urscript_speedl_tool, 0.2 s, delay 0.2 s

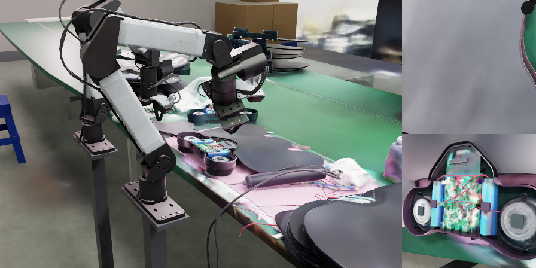R 61 350 1070, 6 75 66, 38 59 -71, 98. L -182 502 1462, 0 100 -2, -57 -2 -82, 98. Camera 526, 0 35 94, 100 0 0

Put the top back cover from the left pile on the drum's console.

speedl(in_tool([-0.002, 0.000, 0.000, 0.00, -0.01, 0.01]), a=5) # right
rq_move(0) # right
speedl(in_tool([0.000, 0.006, 0.006, -0.01, -0.01, 0.00]), a=5) # left
rq_move(0) # left
